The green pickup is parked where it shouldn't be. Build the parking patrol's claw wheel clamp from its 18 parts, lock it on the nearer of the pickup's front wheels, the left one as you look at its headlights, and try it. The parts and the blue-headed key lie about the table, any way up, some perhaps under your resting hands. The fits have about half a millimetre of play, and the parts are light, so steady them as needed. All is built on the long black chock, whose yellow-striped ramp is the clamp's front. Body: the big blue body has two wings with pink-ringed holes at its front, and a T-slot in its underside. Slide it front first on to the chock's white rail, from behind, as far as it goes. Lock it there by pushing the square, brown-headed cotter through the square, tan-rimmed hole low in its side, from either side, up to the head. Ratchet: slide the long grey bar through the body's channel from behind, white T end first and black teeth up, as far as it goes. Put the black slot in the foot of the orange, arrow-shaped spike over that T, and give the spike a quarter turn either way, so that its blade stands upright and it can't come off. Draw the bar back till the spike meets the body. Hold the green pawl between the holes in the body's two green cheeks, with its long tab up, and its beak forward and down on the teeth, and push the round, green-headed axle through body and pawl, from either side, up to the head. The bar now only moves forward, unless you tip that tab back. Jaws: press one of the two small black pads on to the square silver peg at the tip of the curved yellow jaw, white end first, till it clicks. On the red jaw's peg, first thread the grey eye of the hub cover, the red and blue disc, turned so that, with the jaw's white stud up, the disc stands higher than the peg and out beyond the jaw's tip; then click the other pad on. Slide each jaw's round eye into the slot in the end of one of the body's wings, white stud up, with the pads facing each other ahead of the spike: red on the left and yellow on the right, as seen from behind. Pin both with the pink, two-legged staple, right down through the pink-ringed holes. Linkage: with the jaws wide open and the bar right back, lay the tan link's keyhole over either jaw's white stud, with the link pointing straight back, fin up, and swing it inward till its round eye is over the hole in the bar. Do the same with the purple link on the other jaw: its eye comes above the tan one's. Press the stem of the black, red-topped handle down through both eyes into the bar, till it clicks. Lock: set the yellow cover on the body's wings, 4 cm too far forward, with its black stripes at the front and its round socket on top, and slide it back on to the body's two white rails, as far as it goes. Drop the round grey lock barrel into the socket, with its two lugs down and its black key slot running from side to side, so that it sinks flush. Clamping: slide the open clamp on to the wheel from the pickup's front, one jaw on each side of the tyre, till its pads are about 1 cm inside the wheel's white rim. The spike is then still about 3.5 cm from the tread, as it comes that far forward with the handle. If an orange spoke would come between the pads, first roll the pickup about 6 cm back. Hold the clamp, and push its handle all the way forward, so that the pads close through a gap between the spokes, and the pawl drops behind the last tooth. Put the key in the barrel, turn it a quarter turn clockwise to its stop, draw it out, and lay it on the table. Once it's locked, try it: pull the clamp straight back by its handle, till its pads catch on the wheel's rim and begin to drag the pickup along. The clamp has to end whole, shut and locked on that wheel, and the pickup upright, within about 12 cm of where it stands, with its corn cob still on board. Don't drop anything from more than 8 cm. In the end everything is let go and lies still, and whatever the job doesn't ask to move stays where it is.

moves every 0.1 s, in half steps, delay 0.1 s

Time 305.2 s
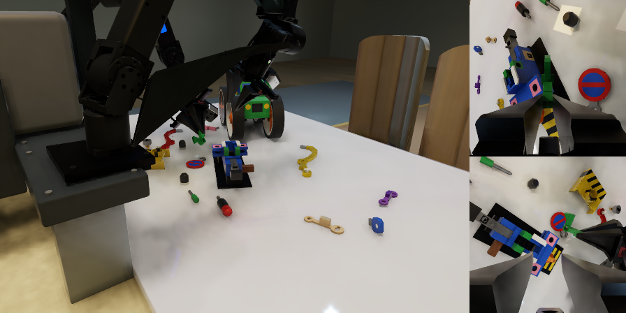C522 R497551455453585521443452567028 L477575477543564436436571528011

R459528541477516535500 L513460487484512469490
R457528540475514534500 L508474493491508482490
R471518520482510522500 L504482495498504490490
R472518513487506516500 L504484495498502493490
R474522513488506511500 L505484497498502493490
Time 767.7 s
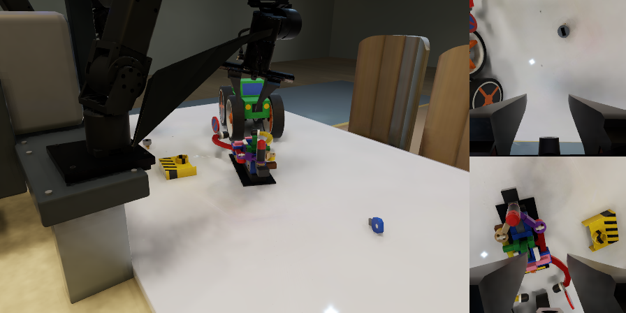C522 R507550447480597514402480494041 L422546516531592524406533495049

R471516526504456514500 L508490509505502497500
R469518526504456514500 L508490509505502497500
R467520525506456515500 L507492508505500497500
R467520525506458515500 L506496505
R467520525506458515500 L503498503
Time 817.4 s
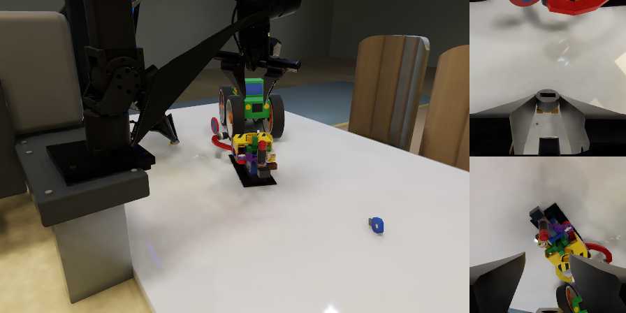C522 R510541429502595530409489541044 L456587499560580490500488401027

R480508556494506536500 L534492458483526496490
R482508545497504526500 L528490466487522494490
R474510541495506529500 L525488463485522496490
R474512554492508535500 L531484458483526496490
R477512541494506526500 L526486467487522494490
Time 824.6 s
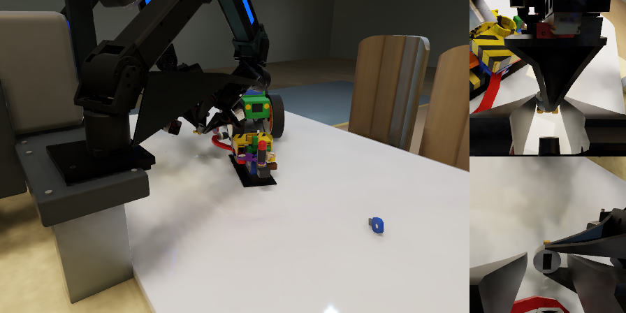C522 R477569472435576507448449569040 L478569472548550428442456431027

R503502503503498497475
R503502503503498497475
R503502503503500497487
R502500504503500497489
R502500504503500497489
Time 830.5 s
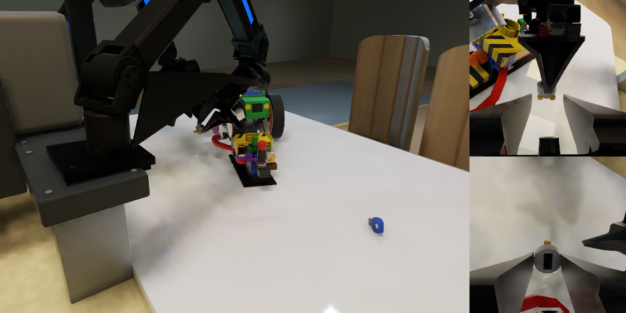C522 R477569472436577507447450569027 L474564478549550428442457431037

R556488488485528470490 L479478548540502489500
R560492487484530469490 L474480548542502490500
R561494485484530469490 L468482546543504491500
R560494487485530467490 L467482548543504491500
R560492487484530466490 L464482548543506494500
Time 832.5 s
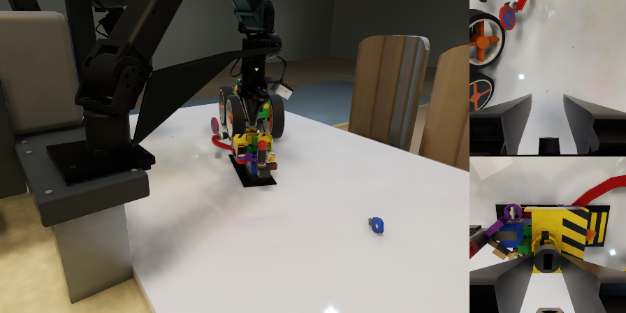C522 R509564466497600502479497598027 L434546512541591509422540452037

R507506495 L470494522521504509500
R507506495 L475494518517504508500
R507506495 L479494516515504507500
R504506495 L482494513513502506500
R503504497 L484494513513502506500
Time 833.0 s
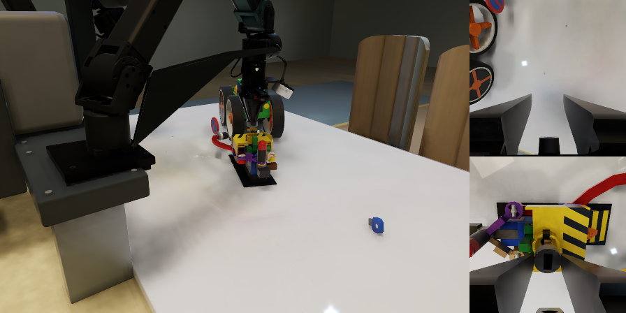C522 R510564466498600502479498598027 L427545515537591519419541459037

L483494515513502506500
L483494515513502506500
L486494514512502504500
L491496511510500503500
L497496510506500502500
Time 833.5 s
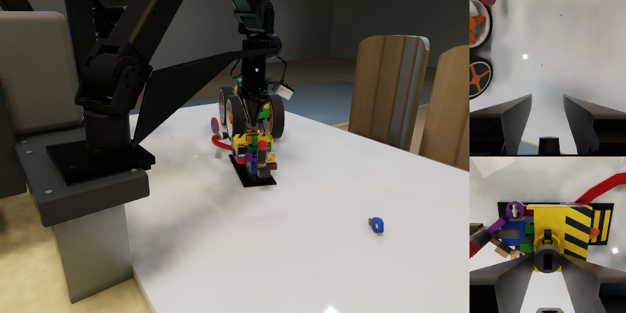C522 R510565465498600501479498598027 L424545516534591523417541462037

L500496510
L501496511
L501494511506500499500
L502492510506500499500
L504492511506500499500
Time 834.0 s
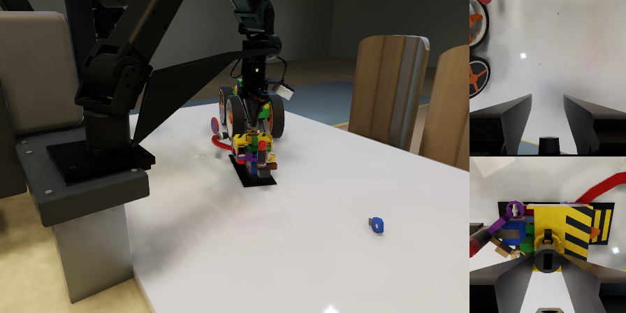C522 R510565465499600501479499598027 L423545516533592523416540462037

L502494510506500499500
L504492511506500499500
L504492511506500499500
L502494510506500499500
L502494510506500499500
L502494510506500499500
R500506500500498500490 L502494510506500499500
R500512500500494500490 L502494510506500499500
R500512500500492500490 L502494510
R498508499 L502496507
R498504499 L502496504
R497502497 L502496504
R498502496 L502498504
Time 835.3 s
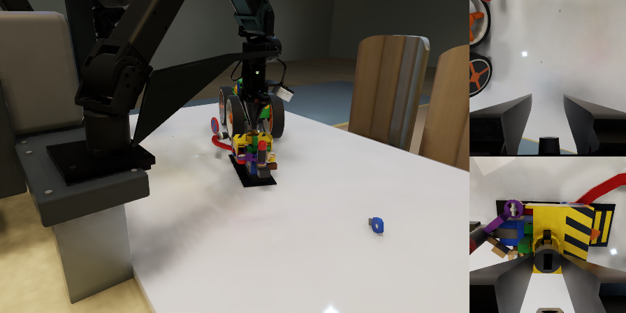C522 R510567466499600501476499597027 L423545517533591525416540463037

R498502496 L502498504
L502498504
L502498504
L502498504
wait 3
R502502501
R500504500
R500504500
hold
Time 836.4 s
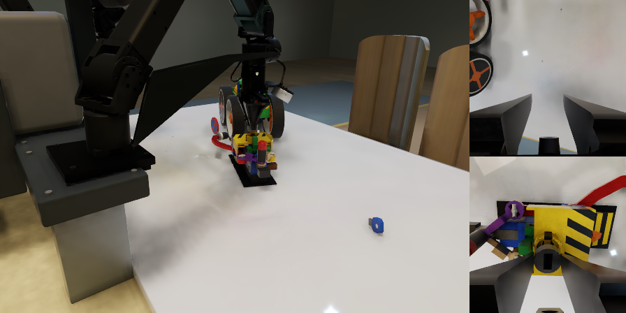C522 R510567465499600501476499597027 L423545517533591526416541463037

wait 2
R500506500
R500508500
R500508500
R500504500
hold
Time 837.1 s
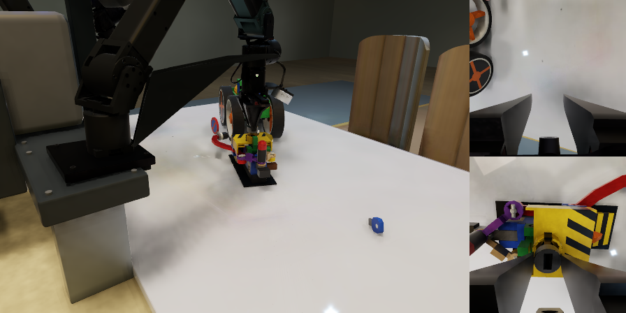C522 R510568466499600501476499597027 L423545517533591526416541463037

hold
R500504500
R498508499
R500508500
R500504500
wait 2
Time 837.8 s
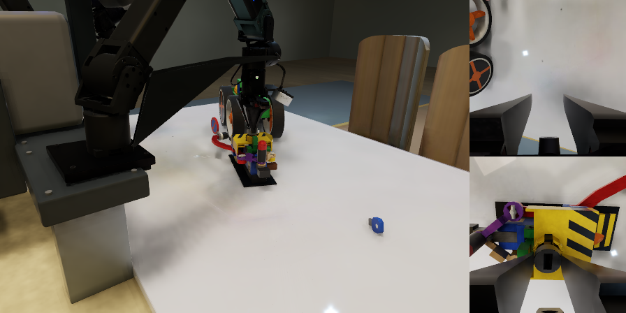C522 R510569465499600501476499597027 L423544517533591526416541463037

hold
R500506500
R500512500
R500512500
R500506500
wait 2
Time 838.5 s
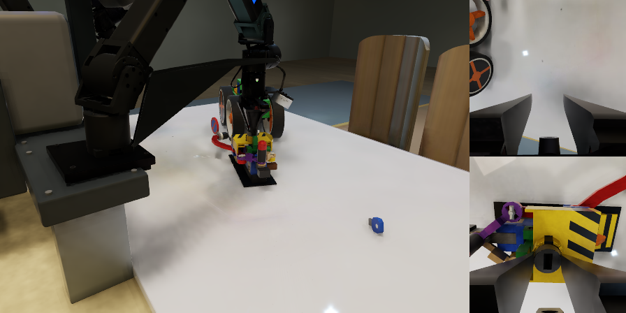C522 R510571465499600501476499597027 L423544517533591526416541463037

hold
R500502500
R500504500
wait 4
R498502499500500500514
R498502499500500500505
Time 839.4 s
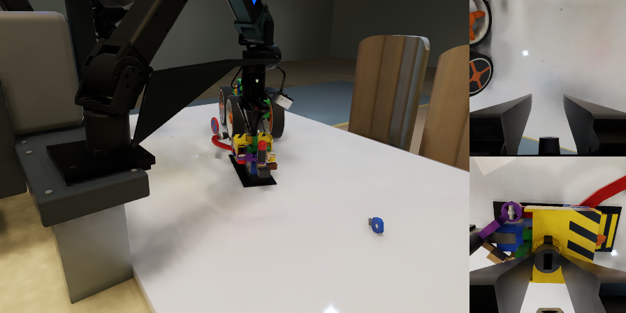C522 R510571465499600501476499597028 L423544517533591526416541463037

hold
hold
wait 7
R500482500
R500464500
R502452501
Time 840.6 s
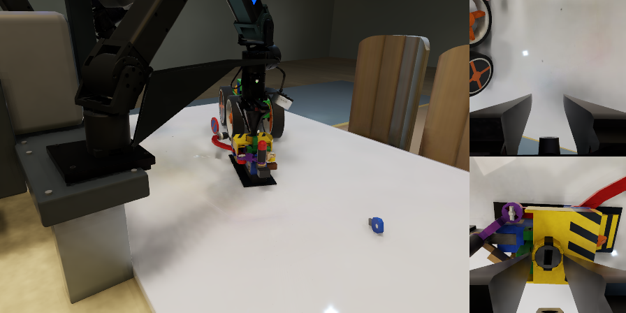C522 R510570465499600501476499597032 L423544517533591526416541463037

R503452503
R500470500
R498486499
R500494500
R502494501
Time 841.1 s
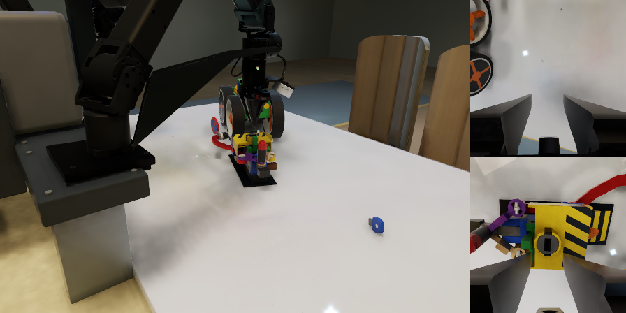C522 R511564465499600501476499597032 L423544517533591526416541463037

R502494501
R502494501
R502496501
R502496501
R502496501
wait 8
R501502498503484500500
R504504495506468499500
R502506494507458501500
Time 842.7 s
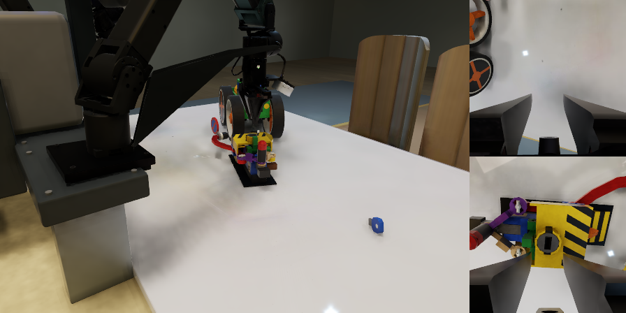C522 R511563465499600502470498595032 L423544517533591526416541463037

R503508497510456500500
R503508497510454500500
R503508497510454500500
R501506496511454499495
R500504497511454499495
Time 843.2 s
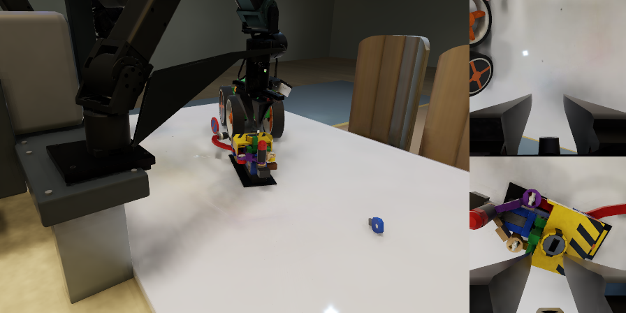C522 R512564463497600507440492580031 L423544517533591526416541463037

R501504498513454497500
R501506498511456496500
R501506498512456494500
R500504497512454494500
R501504498514454496500
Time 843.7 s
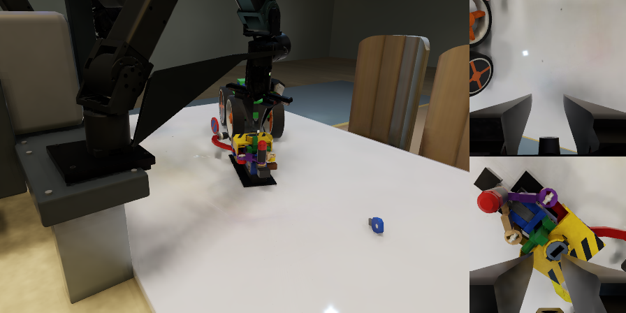C522 R513565461496599513417489555027 L423544517533591526416541463037

R500504500514454496500
R498504499512454494495
R497502497513454493495
R497502497513456493500
R497502500513456493500
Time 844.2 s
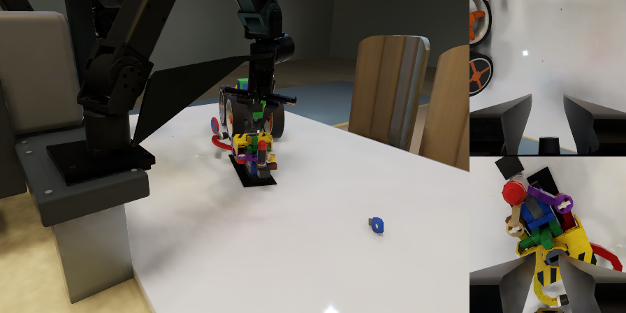C522 R513566459495598519403491522023 L423544517533591526416541463037

R497502500515456491500
R497502500515454491500
R497502500515456491500
R496500499513456490500
R493500502511470493500
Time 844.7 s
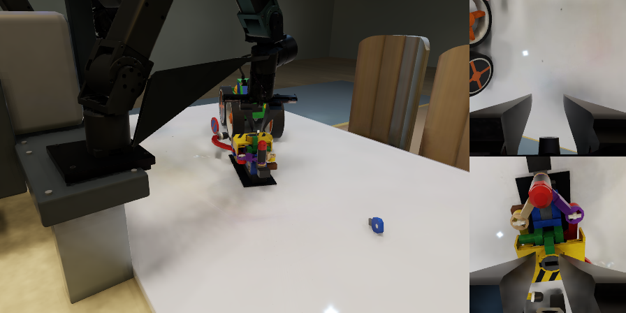C522 R514567457495597526401498489023 L423544517533591526416541463037

R495500506508486499500
R494500508506494502500
R493500505505498504500
R493500505
R493500505
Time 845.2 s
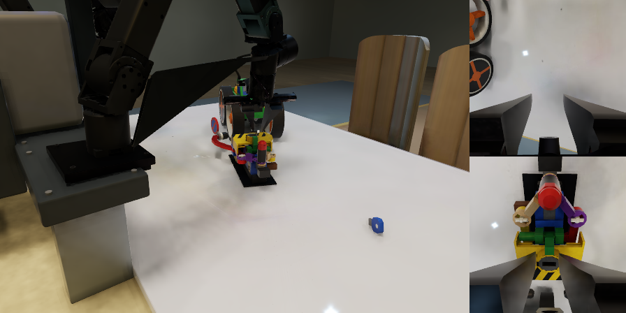C522 R514566456495596527402501480023 L423544517533591526416541463037

R492500507
R492500507
R495500503
R495500503
R495500503
R495500503
R496500505
R497500503
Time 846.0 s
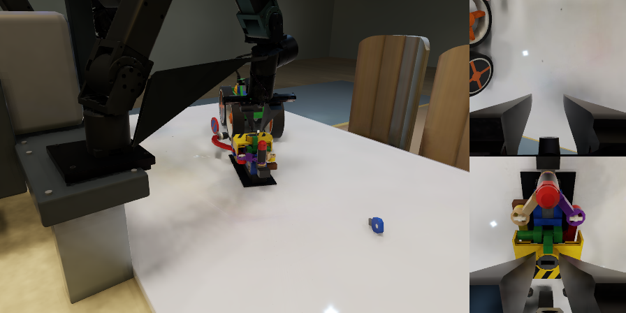C522 R513566457494596528402500480023 L423544517533591526416541463037

hold
hold
R499514504
R498524506504500501500
R497528503
R497524503
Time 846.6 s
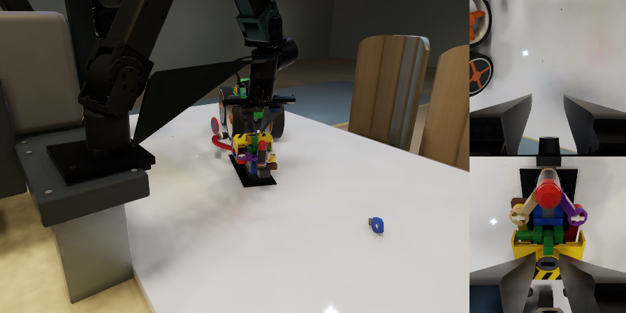C522 R513569458494595530402500479023 L423544517533591526416541463037

R499520504
R497520503
R495520503
R496520505
R495516503
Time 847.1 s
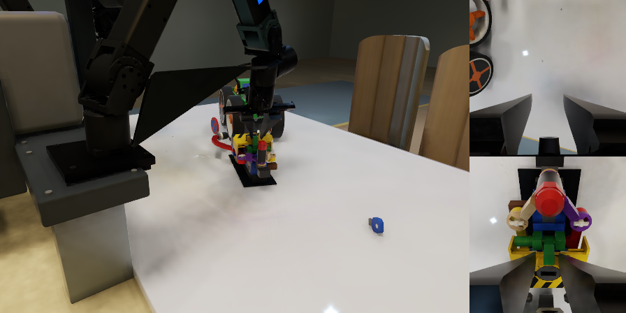C522 R513572458494595531402500479023 L423544517533591526416541463037

R496510502
R497506503
R497506500502500501477
R497506500502500501477
R497504500500500503489
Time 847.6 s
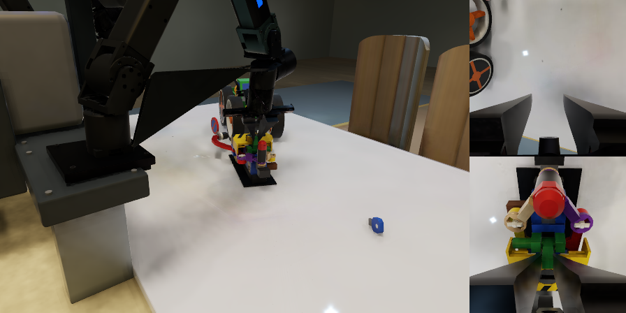C522 R513574459494595531402500479011 L423544517533591526416541463037

R497504500499500502489
R497504500499500502489
R497504500
R497504500
R497504500
R497504500
R497504500
R497504500
R497504500
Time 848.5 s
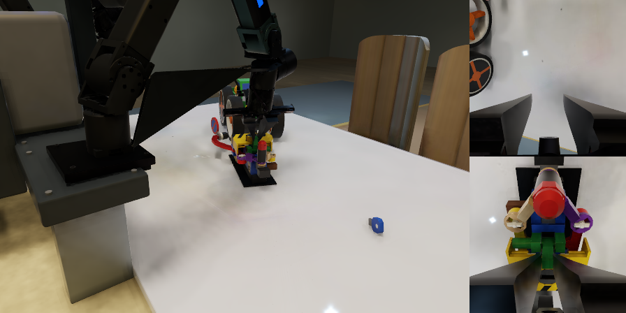C522 R513574459493595531402500479011 L423544517533591526416541463037

R498504499
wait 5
R497502510
R495500522
R493500528
R492500532
R494500533
R493500528506500499490
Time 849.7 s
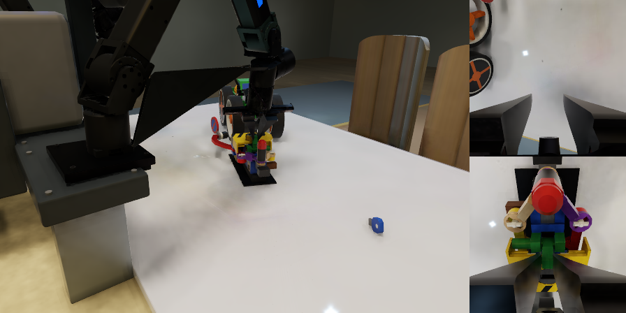C522 R513573461493596528402499480011 L423544517533591526416541463037

R493500528506500499490
R493500531507498501490
R492498535507498501490
R491498534507498501490
R492498529508498499490
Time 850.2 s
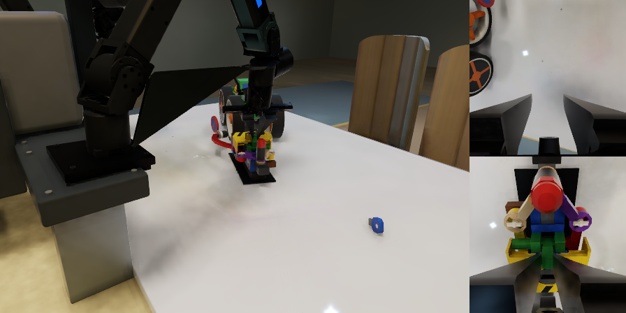C522 R513573463494596528402499481011 L423544517533591526416541463037

R492498522507498501490
R494500521507498501490
R494498521507498501490
R494500521507498501490
R494500521507498501490
R494498521507498501490
R494498521507498501490
R494500521507498501490
R494500521507498501490
R494498521508498499490
R494498521508498499490
R494500521507498501490
R494500521507498501490
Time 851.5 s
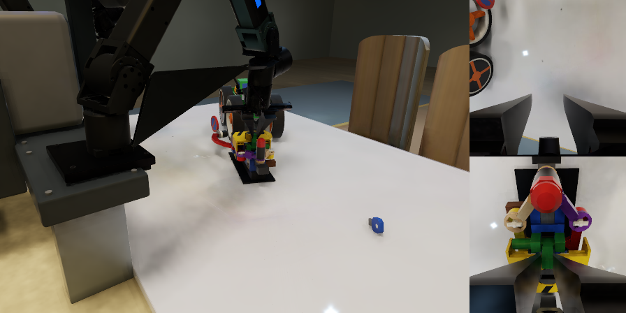C522 R512573464494596528402499481011 L423544517533591526416541463037

R494498521507498501490
R492498529507498501490
R489498540507498501490
R488500547510498500490
R486500546510496500490
R488498544509496502490
R486498543509498502490
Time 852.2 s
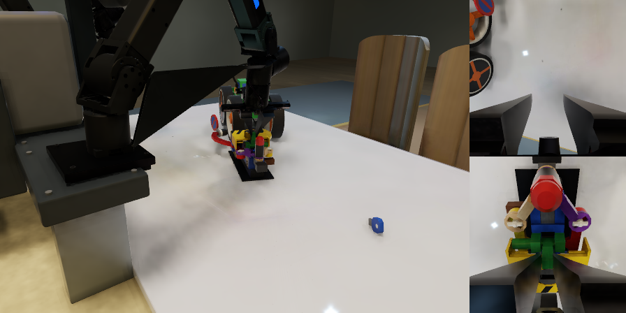C522 R512573468495596527402500481011 L423544517533591526416541463037

R486500540509498502490
R487500538509496502490
R485500537509496502490
R485500537509496502490
R487500536509498502490
